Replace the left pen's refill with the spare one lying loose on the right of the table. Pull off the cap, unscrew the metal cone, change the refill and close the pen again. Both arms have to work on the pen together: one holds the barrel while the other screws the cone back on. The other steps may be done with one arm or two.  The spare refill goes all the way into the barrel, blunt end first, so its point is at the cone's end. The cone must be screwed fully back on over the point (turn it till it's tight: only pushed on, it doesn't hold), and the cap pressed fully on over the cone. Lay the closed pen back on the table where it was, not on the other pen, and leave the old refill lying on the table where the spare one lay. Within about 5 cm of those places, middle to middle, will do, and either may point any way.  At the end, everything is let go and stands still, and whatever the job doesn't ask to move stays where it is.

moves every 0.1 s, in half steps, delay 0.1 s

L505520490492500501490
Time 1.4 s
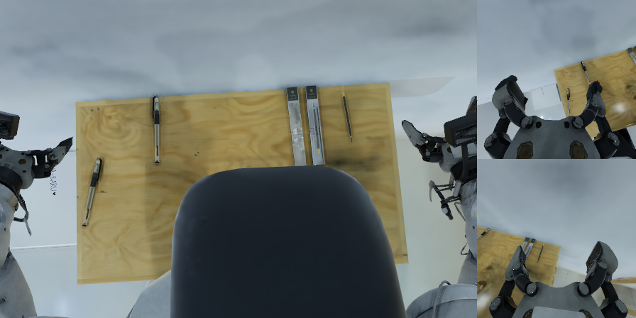C581 R588754314467525591594502533121e583739180 L413751301514559580598501482120e431739183

L508540479486498503490
L517572461474498504471
L524596446466498503477
L529608440460498503462
L529618434456498503473
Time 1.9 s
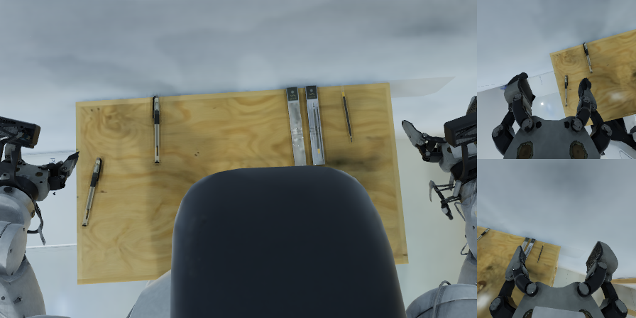C581 R588754314467525591594502533121e583739180 L416767292510575566599501483085e432738180

L531616436458498503460
L531616436458498505473
L526602454470498502478e486496499
L518590473482500501490e484496501
L505574484490502501495
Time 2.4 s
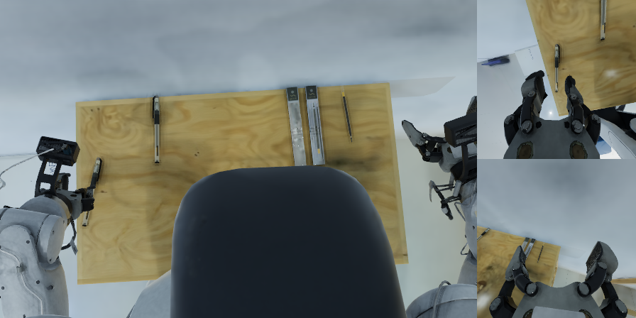C581 R588754314467525591594502533121e583739180 L422794279506592538599499485035e433738179

L505560492
L500532498
L500512498
hold
hold
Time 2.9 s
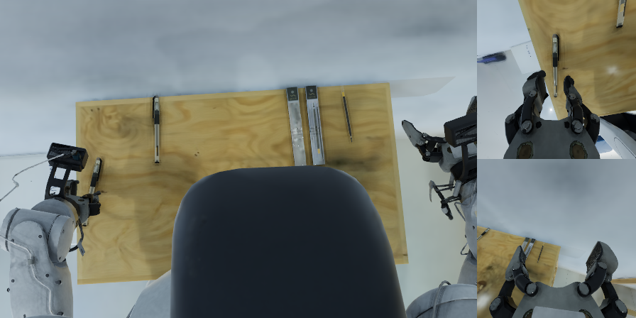C581 R588754314467525591594502533121e583739180 L422803278507593535599499485032e432738180

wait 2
L500516500
L500532500
L502540498500500502500
L504540500
L504528498
L500516498
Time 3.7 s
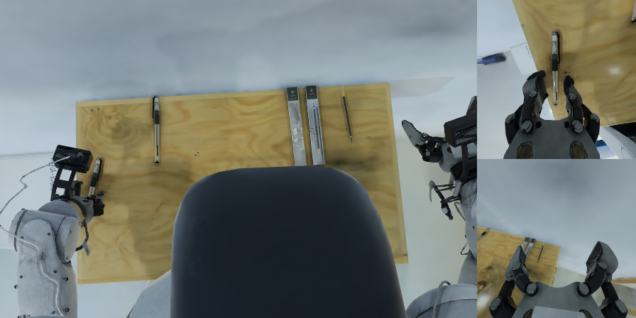C581 R588754314467525591594502533121e583739180 L423811278506593536599500485032e433739181

L500506500500498500468
L500504500500498500468
L500502500500500500481
L500500500500500500491
L500500500500500500491
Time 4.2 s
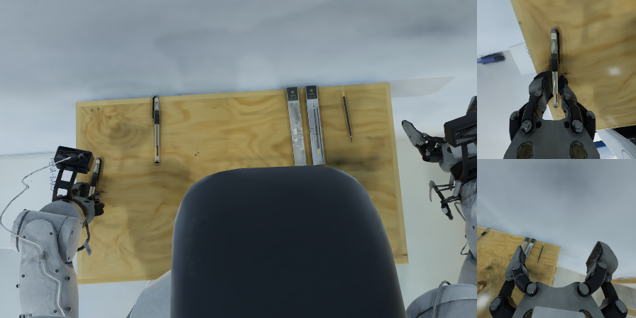C581 R588754314467525591594502533121e585738181 L423812278505593536599500485010e433739181

L500500500500500500491
R486502497491492491493 L500476500
R472502496479486482493 L500450500
R452498494466474469483 L507428509510506503491
R436500491457466461486 L517420515518512505491
R428492493457462459479 L542436525537528511491
R424492492459462461486 L561454537555542514491
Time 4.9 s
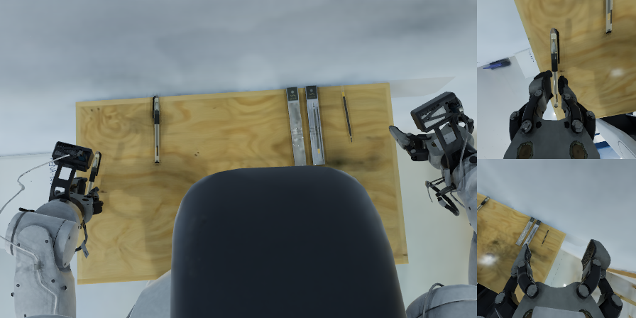C581 R578757311462559571586494551100e600736190 L425798281505589545598505479010e432736177

R416492494463464461481 L578470528555550514491
R410494493467468465487 L578470530557550516491
R400494490472472472482e561448677 L580474532559550516491
R394494492476476474488e548422686 L580478530557550518491
R390496490480478476485 L578476532559550518491
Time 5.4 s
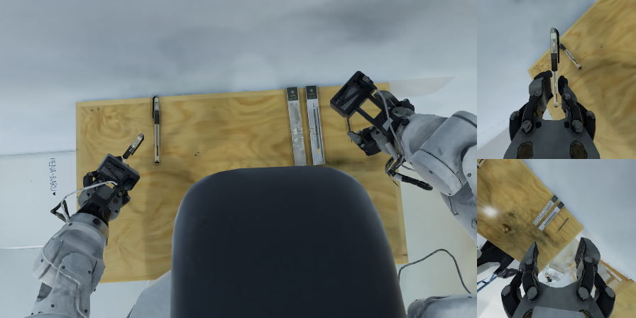C581 R554757307468588536567494574072e620728228 L443788292523554581577541451010e425728170

R380496491484482479491e482406691 L576472536559550516491
R373498488486484479487e451388697 L575474538559548516491
R365498488486484477490e413392690 L573472542561548519491
R363498488486482475486e378396675 L573472542561548519491
R364498492486482477490e357410644 L569472543559548516491
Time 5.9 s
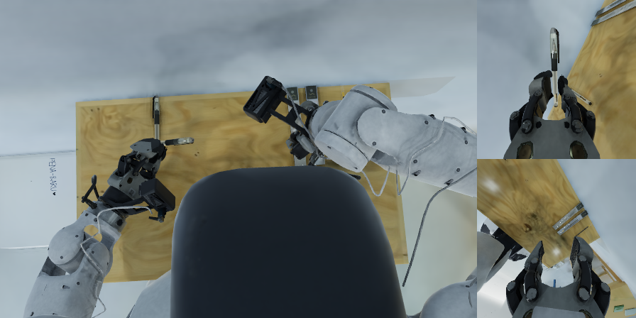C581 R524759302477596516556500583052e612710268 L463780302556512582545578458010e416734183

R378498495489484481487 L553478536545536513491
R384500493489488485491 L536484531533524511491
R402516499491492489491e383466541 L521492516518514505491
R423532512495494492494e406478523 L505496510504504500491
R448540518498498496495
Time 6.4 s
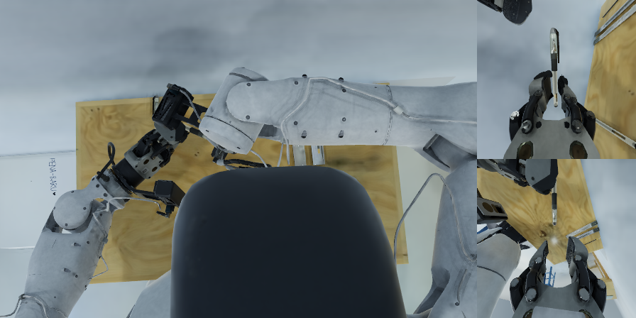C581 R495761300489599503546502589035e580697290 L474776310575494566529592475010e416740200

R463538517
R483524509e478494502
R496510500e492486503
hold
hold
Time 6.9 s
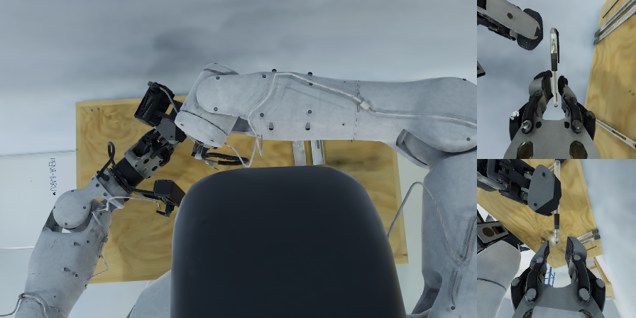C581 R489767302490599502546503589031e571696291 L474776310575494566529592475010e416740200

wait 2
R498512500500500498500
R498524498498502496500
R498530496
R498532494498502496500e482482505
R498522496e483470507
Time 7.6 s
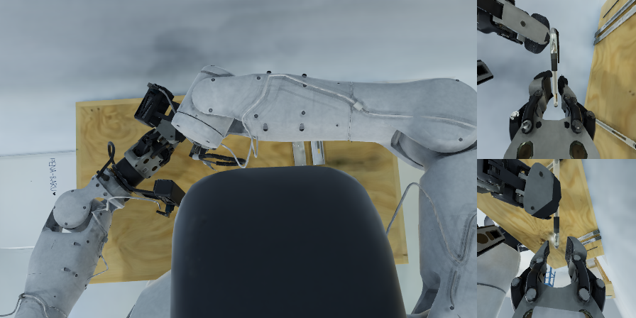C581 R488771302492600501547503588031e570696291 L474776310575494566529592475010e416740200

R502510506
R502504506500500500469
R500504500500500500469
R500502500500500500482e496480504
R500502500500500500490e496480504
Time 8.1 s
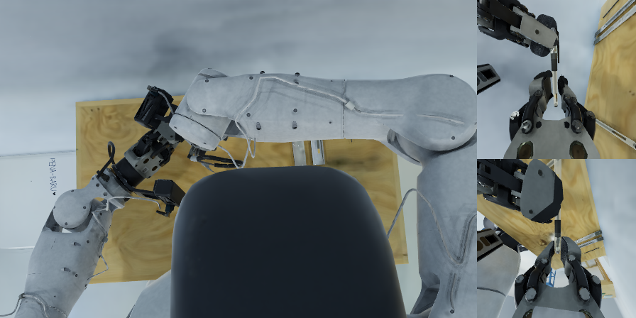C581 R488773302493600501548502588011e568693291 L474776310575494566529592475010e416740200

R502500500500500498490
R500500500500500500490
hold
hold
hold
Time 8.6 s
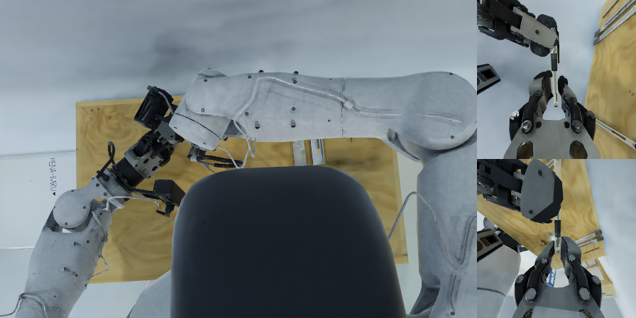C581 R488773302493600501547502588011e567691292 L474776310575494566529592475010e416740200

hold
R510496495
R521492490
R542484479
R556476470e552464500
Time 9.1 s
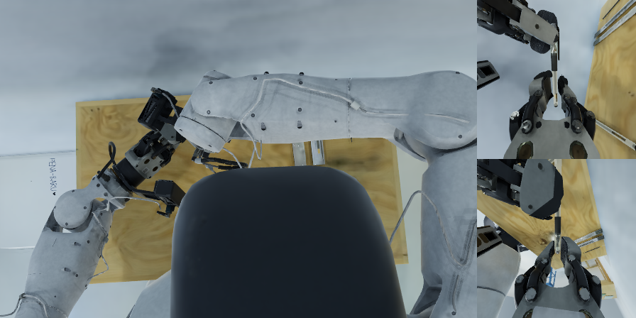C581 R491772300492600501548502588011e571690292 L474776310575494566529592475010e416740200

R560498474504500506490e573476493
R559522484511500515490
R570566481512500525490
R574596475514500531490
R575622470510500527490
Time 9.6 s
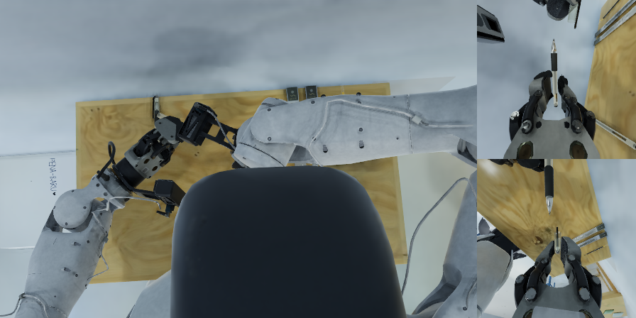C581 R505779297477597511547501588011e591691287 L474776310575494566529592475010e416740200

R562630471508500523490
R550622476505502516490e550576444
R542612481501502510490e534570450
R521586488500502506490
R511566493
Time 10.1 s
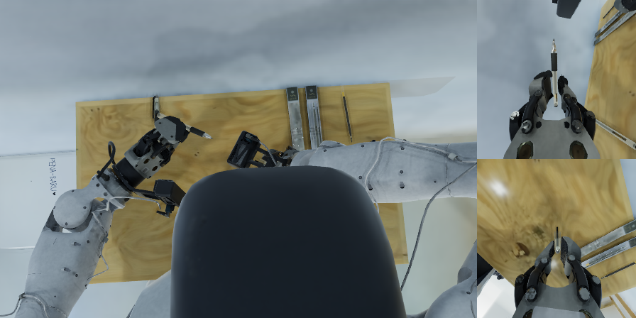C581 R517807293461590518546503588011e607707275 L474776310575494566529592475010e416740200

R502538496
R500520496
R498506500500500500516
R500502500500500500516
R500502500500500500513
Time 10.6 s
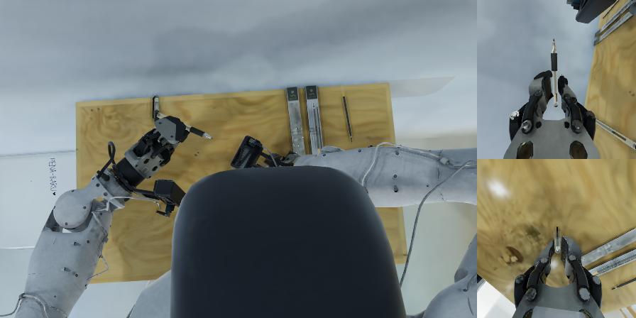C581 R518814292461590518547503588018e606711274 L474776310575494566529592475010e416740200

hold
hold
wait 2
R500480500
R498460500
R485432509507500513500
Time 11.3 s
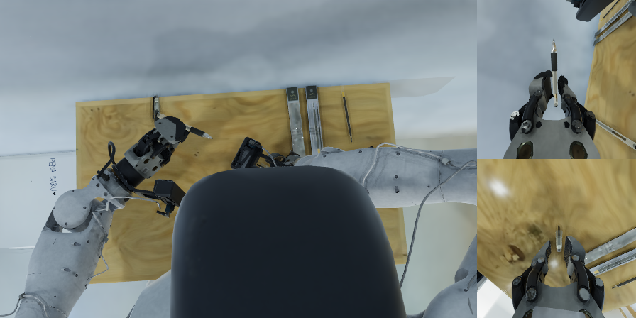C581 R518812291461590517547504588026e607710273 L474776310575494566529592475010e416740200

R473416514514500525500
R459402517521502540500
R446390518526502548500e552500450
R447390516526502552500e544510447
R445392510524502554500
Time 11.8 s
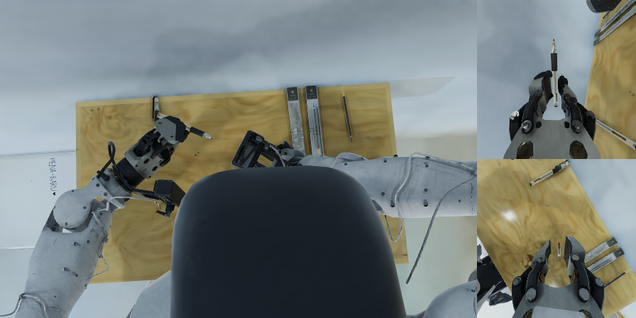C581 R507788295435569531546502589026e616707267 L474776310575494566529592475010e416740200

R453406511523502546500
R459420507519500538500
R463456511512500523500
R463482517507500513500
R464502519504500506500e473530510
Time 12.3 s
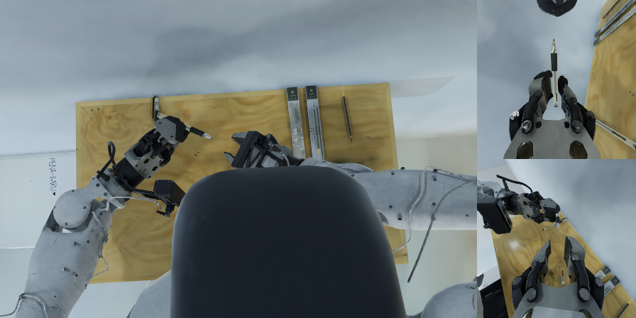C581 R495769298417538540545503589026e619710262 L474776310575494566529592475010e416740200

R466512520e471530510
R481510511
R494502506
hold
hold
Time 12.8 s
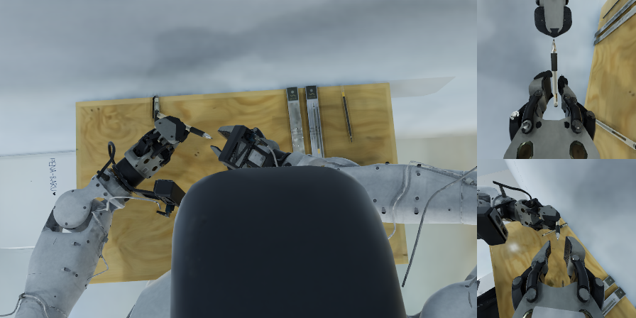C581 R490770301416536541545503589026e614714264 L474776310575494566529592475010e416740200

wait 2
R485504507
R473508512500498500500
R477506510
R489504507
R496502504500500500474
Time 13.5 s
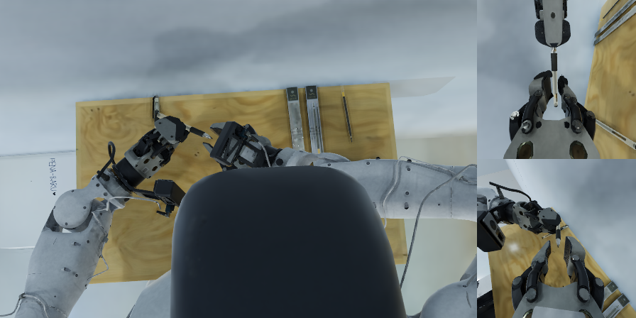C581 R486771303416536540544503590026e611716266 L474776310575494566529592475010e416740200

R498502502500500500474
R500500502500500500486
R500500500500500500494
R500500500500500500494
R500500500500500500494
R500500500517492491494
R500500500535484483494
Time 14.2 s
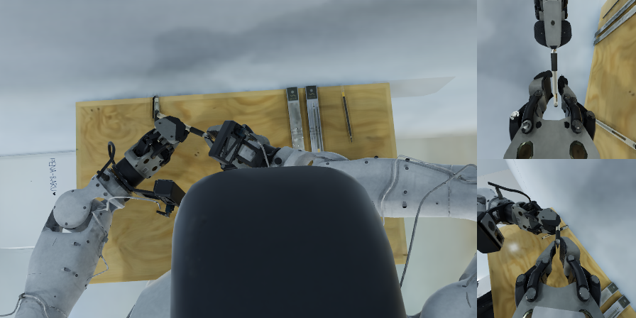C581 R486771303416536540543500590007e611715267 L474776310575494566529592475010e416740200

R502500500558474470494
R502498500577466462494
R502498500584462456494
R502498500586462456494e486472527
R502498500586462456494e486476521
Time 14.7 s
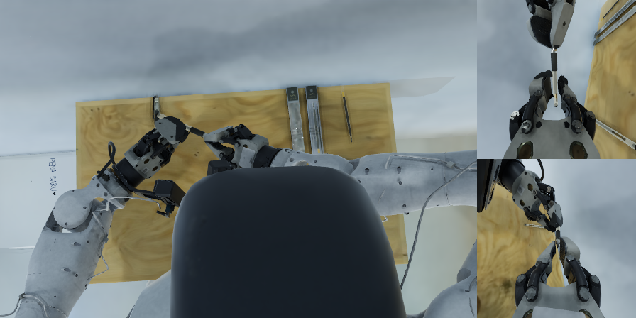C581 R486771302416538540508437577007e607708274 L474776310575494566529592475010e416740200

R502500500586462456494
R502498500586462456494
R502498500586462456494
R504498498575466462494e485476517
R504498498567470467494e491482511
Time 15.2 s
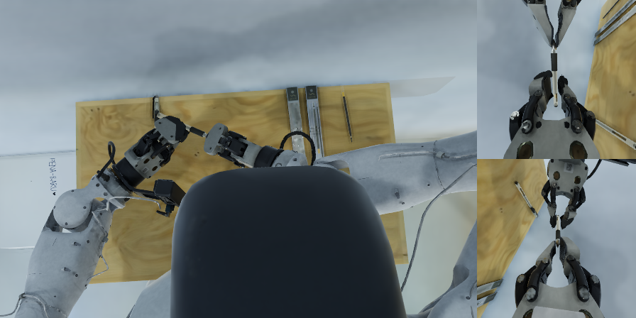C581 R486772302418539541459409504007e603701280 L474776310575494566529592475010e416740200

R521490490540482479494
R536484481517492489494
R544498479497506492494
R544514481483518489494
R552536472463536481494
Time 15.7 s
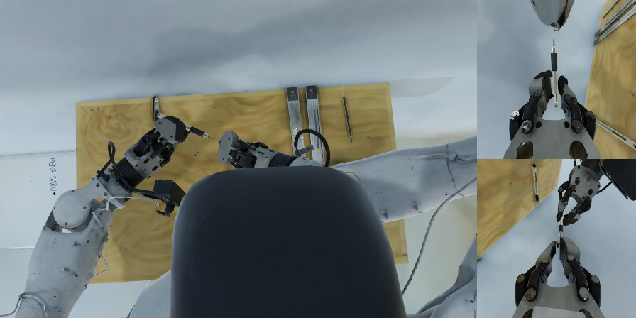C581 R494772299421544544445418483007e606697279 L474776310575494566529592475010e416740200

R563554465450548476494
R570566453438558473494e516544473
R578572452432566469494e508552475
R578574448430568469494
R578574450432566469494
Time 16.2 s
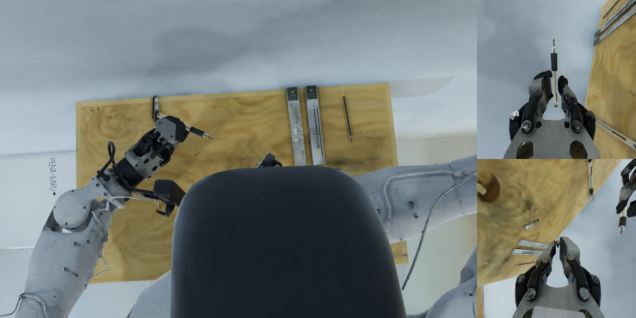C581 R514789289463584540435446554007e609704275 L474776310575494566529592475010e416740200

R573570457438562469494
R567564463442558472494
R548558476457542479494
R533554488473528486494
R517552493486514493494e489528491
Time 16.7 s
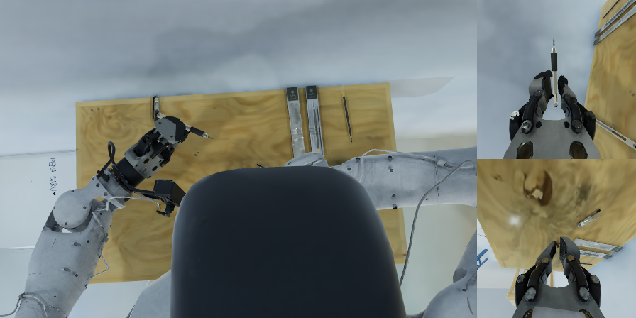C581 R531806279497600501466498594007e605712274 L474776310575494566529592475010e416740200

R506550500496504498494
R500534496
R500516498
R500506498500500500518
R500504500500500500518
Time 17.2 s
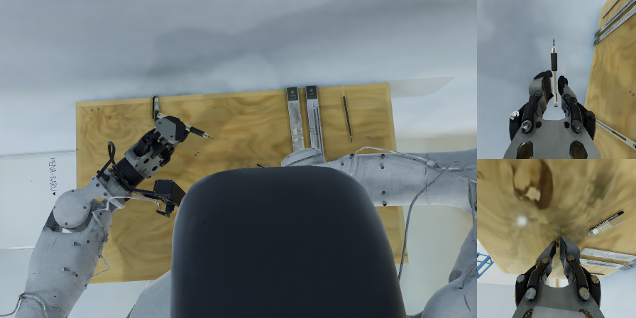C581 R532814278499600497469502595008e603716273 L474776310575494566529592475010e416740200

R502504498500500500514
R502502498
hold
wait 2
R500478500
R498454502
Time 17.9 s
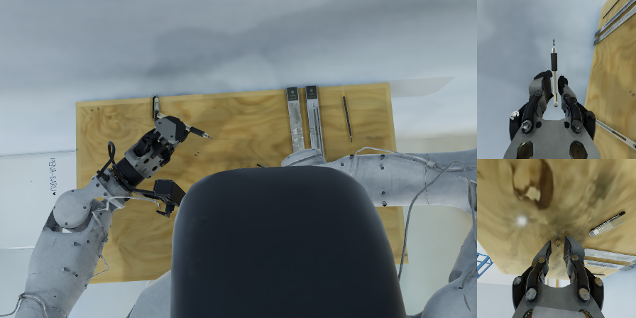C581 R532814278499600497469503595023e603716273 L474776310575494566529592475010e416740200

R477436518502512506500
R458428529503524512500
R437418541505534518500
R422410548504542524500
R414404552504546526500
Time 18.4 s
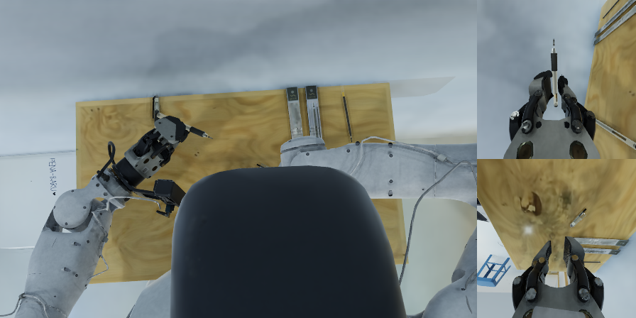C581 R523798282489599499489500599023e604712274 L474776310575494566529592475010e416740200

R414402552504546526500
R412402550504544526496
R412402550504544526500
R422414544502540522500
R433426539502534520500e466484526
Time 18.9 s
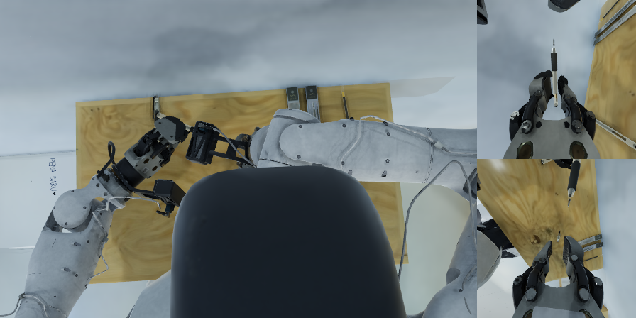C581 R502774295469595510532500595021e598711278 L474776310575494566529592475010e416740200

R445466532501522514500e468486522
R456498529504512506500
R467526518
R471536514
R483528507
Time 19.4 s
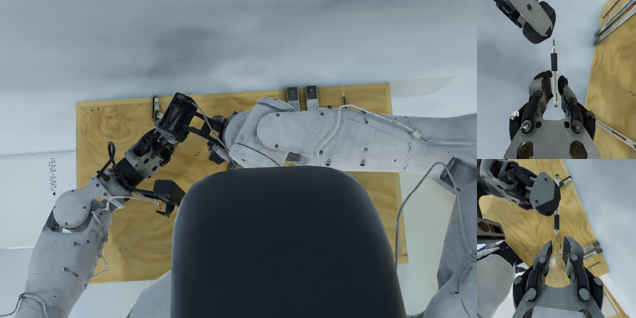C581 R490770302463591517546502589020e591711282 L474776310575494566529592475010e416740200

R494516502
R496506500500498502480
R498504500498498500480
R500502502498500500491e500490506
Re500490506
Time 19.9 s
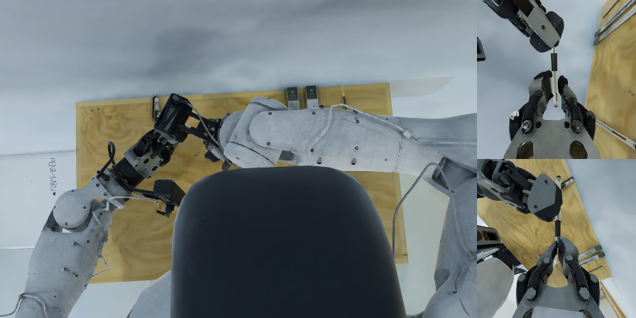C581 R488774302462591516545503589001e589712282 L474776310575494566529592475010e416740200

hold
hold
hold
R512494495
R523490490
R540482481
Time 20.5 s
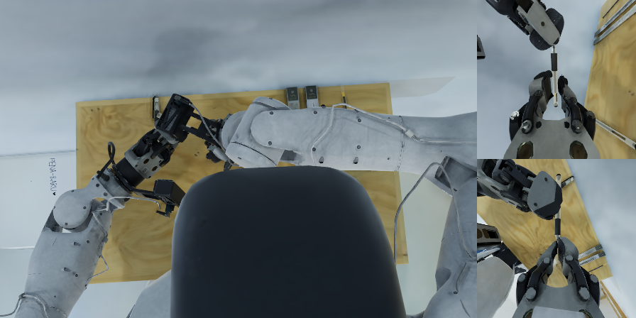C581 R489773301462591516545503589001e591711282 L474776310575494566529592475010e416740200

R552476474
R573466465
R588460456
R590458455
R586458456
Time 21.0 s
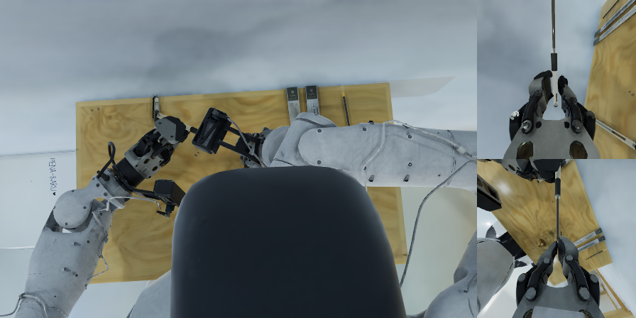C581 R506766293463592515545503589001e606707275 L474776310575494566529592475010e416740200

R570482475504508502500
R559506494506518502500
R561544511506532504500
R568572523508544507500
R580592524508554507500
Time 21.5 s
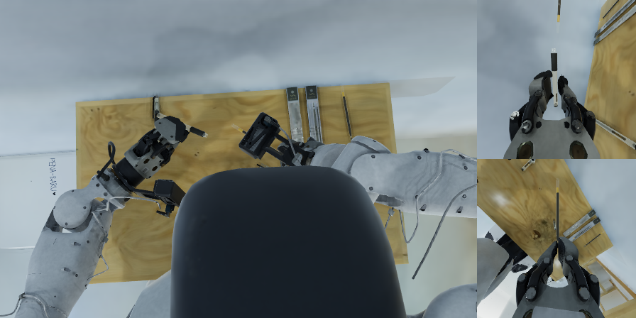C581 R524767293463589528560500580001e622704261 L474776310575494566529592475010e416740200

R586600525507558509500
R590604525507560509500
R590604525506560506500
R584600524506556506500e500548446
R582594526508554507500e492556443
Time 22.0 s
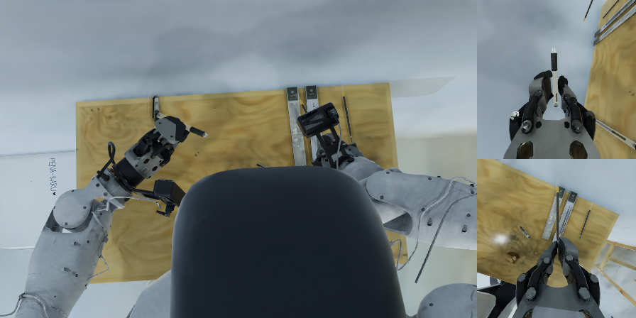C581 R545790303478582553593501538001e628710247 L474776310575494566529592475010e416740200

R557588512504538506500
R534582503502522502500
R512566499500510502500
R502556494
R500534498
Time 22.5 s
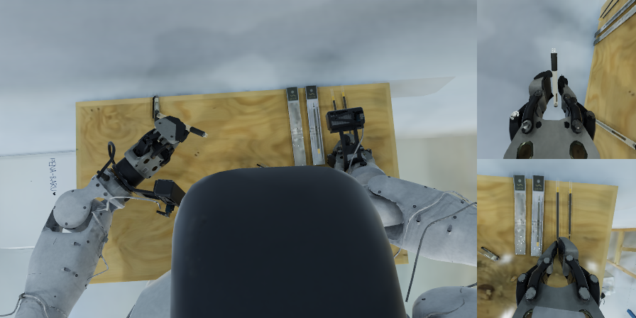C581 R556809307489579560599503514001e625720239 L474776310575494566529592475010e416740200

R498518498
R498508500500500500516e495512488
R498504498500500500516e497510488
R498502496500502500512
hold
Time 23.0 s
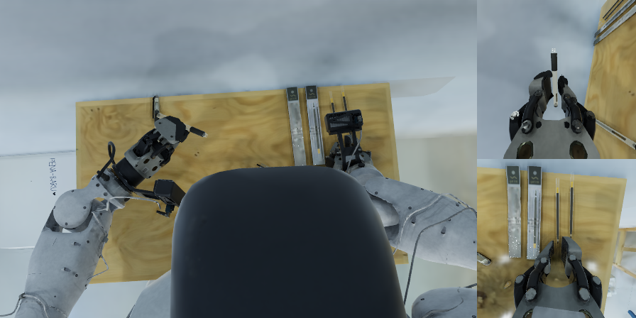C581 R556813306489579560599503514014e624723237 L474776310575494566529592475010e416740200

hold
hold
hold
R500484500
R500466502498500500500
R511468519486500499500
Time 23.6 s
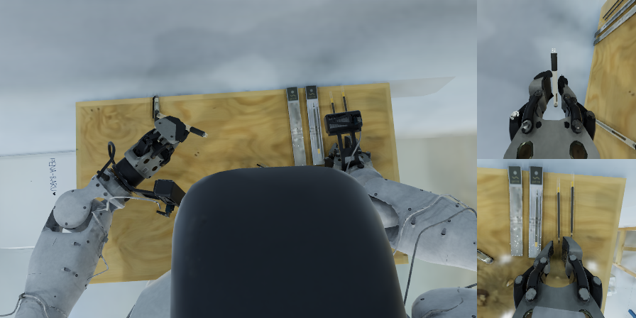C581 R556811306489580559599503514016e624723238 L474776310575494566529592475010e416740200

R519476538474500498500
R530480554470500494496
R532482561470500494500
R519496544482502497500e486504527
R510510529494502498500e485516509
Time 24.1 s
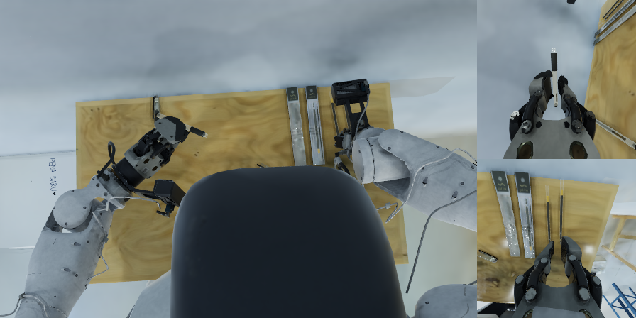C581 R561808313492592538599503514013e624718247 L474776310575494566529592475010e416740200

R502516504
R502506500
hold
hold
R502520500
R502540500
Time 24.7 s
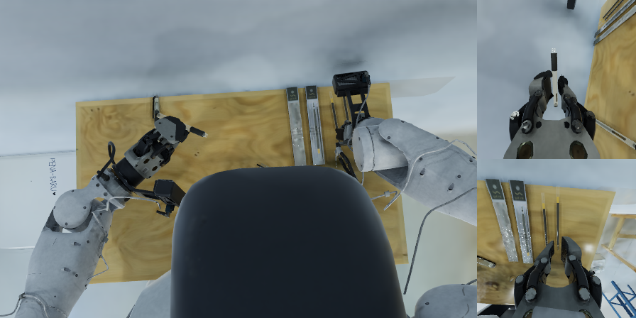C581 R562810316493593536599503513013e622720248 L474776310575494566529592475010e416740200

R502534496
R502518494
R500508498500498500488
R500506498500498500488
hold
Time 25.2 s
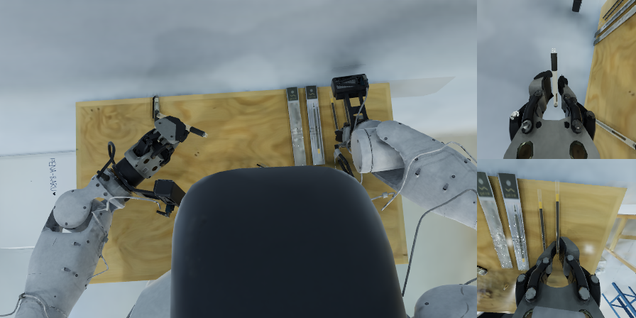C581 R562815315492593536599503513004e621722247 L474776310575494566529592475010e416740200

hold
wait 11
R500482498
R500460498
R486436495498492498498
R471424492496484496498
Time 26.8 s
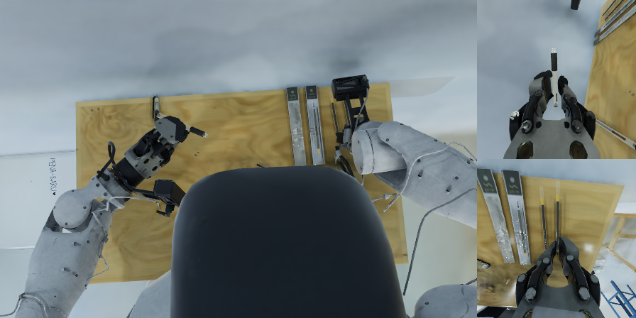C581 R562811314493594534599502515003e622720248 L474776310575494566529592475010e416740200

R445416480492468493498
R428414469491458491498
R416410466489454491498e476490546
R413408463487452491498e466492556
R412406465488452493498
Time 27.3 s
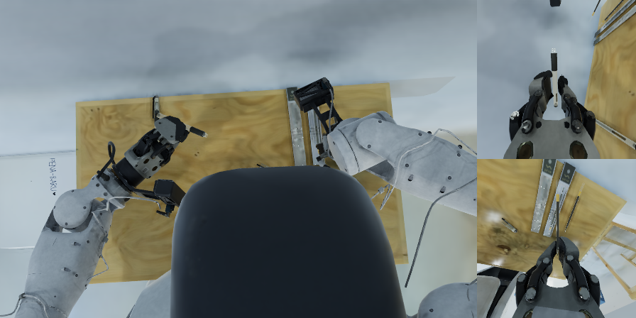C581 R547791304492598520589498546003e619714258 L474776310575494566529592475010e416740200

R414406465488452493498
R415406463489452491498
R413406463489450491498e428400609
R426414470493454489498
R439422481495460490498
